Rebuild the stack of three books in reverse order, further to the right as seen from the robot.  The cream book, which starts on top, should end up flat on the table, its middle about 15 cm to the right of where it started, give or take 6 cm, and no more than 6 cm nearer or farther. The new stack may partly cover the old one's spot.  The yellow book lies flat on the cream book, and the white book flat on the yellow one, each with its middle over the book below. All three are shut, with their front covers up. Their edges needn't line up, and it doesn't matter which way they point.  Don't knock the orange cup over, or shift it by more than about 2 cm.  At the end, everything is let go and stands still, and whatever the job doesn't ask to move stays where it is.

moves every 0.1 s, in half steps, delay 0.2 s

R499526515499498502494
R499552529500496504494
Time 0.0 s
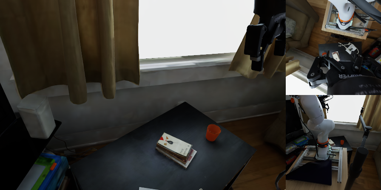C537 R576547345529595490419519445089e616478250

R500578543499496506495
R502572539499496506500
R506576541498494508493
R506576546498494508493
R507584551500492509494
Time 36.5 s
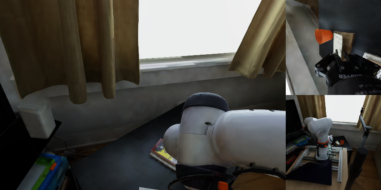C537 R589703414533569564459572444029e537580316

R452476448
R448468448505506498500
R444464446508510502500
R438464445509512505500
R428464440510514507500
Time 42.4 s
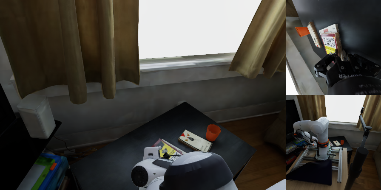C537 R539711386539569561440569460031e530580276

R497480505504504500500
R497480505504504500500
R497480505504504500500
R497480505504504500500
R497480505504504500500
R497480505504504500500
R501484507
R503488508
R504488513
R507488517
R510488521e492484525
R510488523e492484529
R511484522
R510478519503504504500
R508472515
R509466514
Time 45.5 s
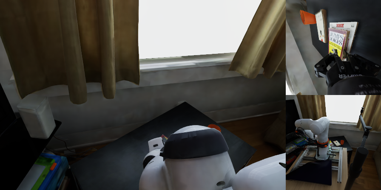C537 R546705397534568564459573445031e528575286

R521422511499516497492
R518432505500512496477
R514442498500510496483
R511450492500506496481
R508452488501504494491
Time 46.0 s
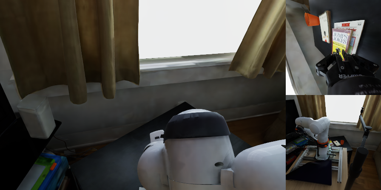C537 R547699401537569562455572447015e527570290

R509444487501504494495
R506434488501504494500e488434489
R506434488501504494500e488436489
R506440488502506496500
R508448488504508497500
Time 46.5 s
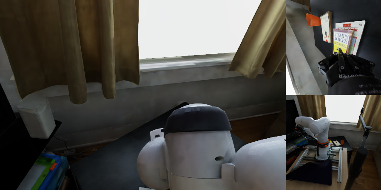C537 R547697401537569562456572446000e526568291

R511456488504508497500
R513460489504506497500
R510462489504506497500
R507464490504506497500
R503470490
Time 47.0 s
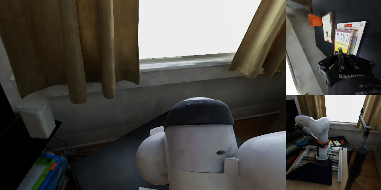C537 R548694401538569561456572446000e526564291

R500482491
R500492496
hold
R502504505
R501506507
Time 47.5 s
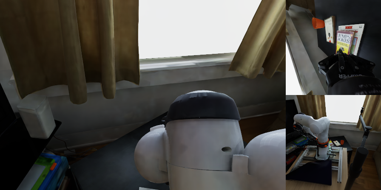C537 R548689399540568561455573448000e525560289

R498506508
R499506506
R499506506
R499506506
R497506505
R497506505
R495506504
R495506504
R496504503
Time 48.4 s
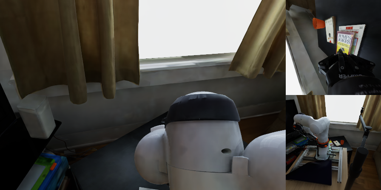C537 R549689399541568561456573448000e525560288

R497502501
R499502502
hold
hold
hold
hold
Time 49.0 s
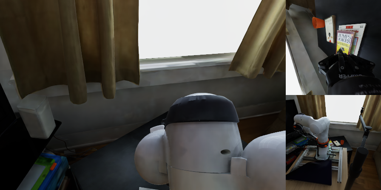C537 R548690400540568562456573448000e525561289

hold
hold
R494520495504508509514
R488542492510516516514
R485562490513524523526
R486572488515526523517
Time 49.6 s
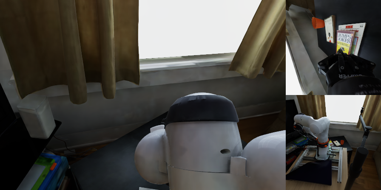C537 R548690400540568562453573450008e525562289

R493560492511520517515
R493550492507514508508
R494542490505508503500
R491536486503506499500
R494532486503506499500e504518500
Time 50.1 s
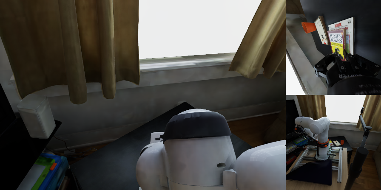C537 R545700399538569562439569460030e527570289

R497522487502506496500e504510502
R503518495502504496500
R509516500
R512518502
R514516503
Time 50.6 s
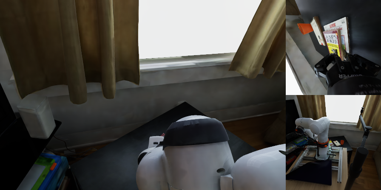C537 R543705397538569562438568462030e528573289

R511516501
R509516500
R505512498e501500516
R506510497e500496513
R506506497
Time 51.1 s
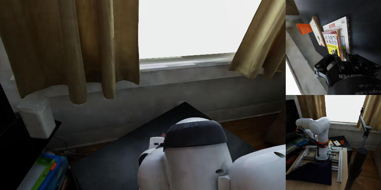C537 R544707398538569562438568462030e528575290

R506502497500504496500
R506500497498504495500
R506500497498504495500
R506500497
R506500497
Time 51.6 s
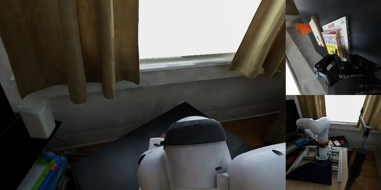C537 R544708398538568562438569462030e528575291

R505500494
R502500492
R502500492
R499500493
R499500493
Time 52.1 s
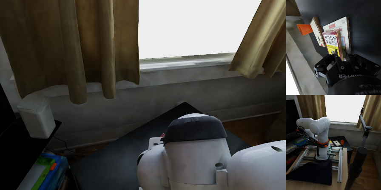C537 R545708399540568562439570463030e528575292

R498500495
R500500496
R500500496
R504500502
R510498507
R512498511
R515498515
R517494515
R516488517
R516482517
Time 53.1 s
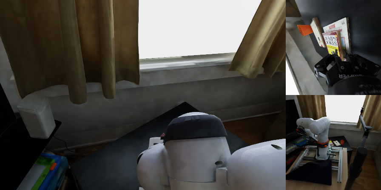C537 R546708399541568561438570463030e528574292

R513478518
R508472520
R509468522501494503500
R509466525501492503500
R510466528502488501500e496484512
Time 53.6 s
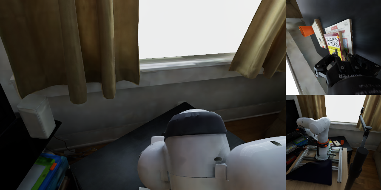C537 R548707399542568560438570464030e528573294

R510466532498478495500e498490508
R509466534495470493500
R511468535493466487500
R510470532490464484500
R509470534491468482500
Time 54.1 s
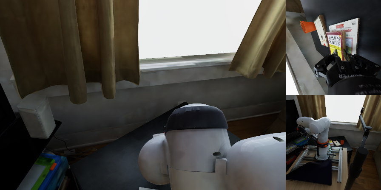C537 R550704402538568562444571456030e528571295

R508470536493472483500
R512468538497482489500
R514466539498492495500
R513462536498500499500
R512460533500504500500
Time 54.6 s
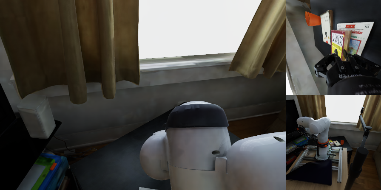C537 R552701405536568564458573446030e528571296

R511456531499506502492
R512454529500508500492
R509460522501506498477
R507466517501504498483
R503472513501500498481e499474511
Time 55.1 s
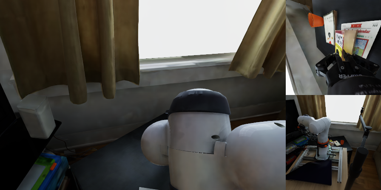C537 R555697409538569562455572447021e528567301

R503476508502500496491
R503466508502500496495
R501460507
R501464507
R501468507
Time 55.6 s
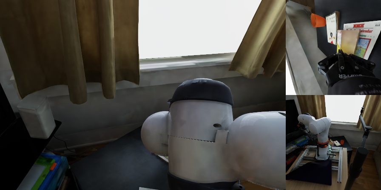C537 R555694410539569561456572447003e528563303

R502472510
R503476511
R503478511
R503480511
R502484510
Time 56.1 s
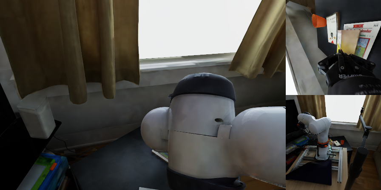C537 R555692409539569560455572446003e527560303

R499490506
R499494502
hold
hold
hold
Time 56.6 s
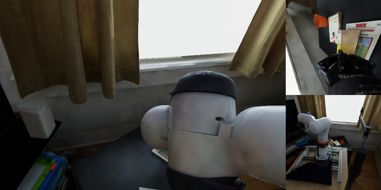C537 R555690411540568561456573448003e527559303

hold
R500504500
R500504500
R500504500
R500504500
R500504500
R528504512
R556504522
R568504529
R582508533
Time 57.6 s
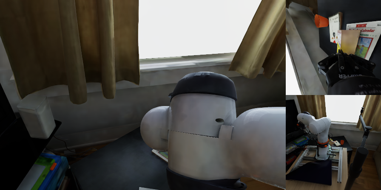C537 R556689411541568562456573448003e527560303

R588510534
R580512532497498505498
R577512529497496505498
R568514526497496505498
R559512521498496504498
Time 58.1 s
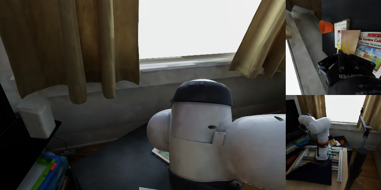C537 R571689415542567561456574449003e529566305

R549512519
R536512517
R528512515
R525514513499496506498
R521516511499496506498
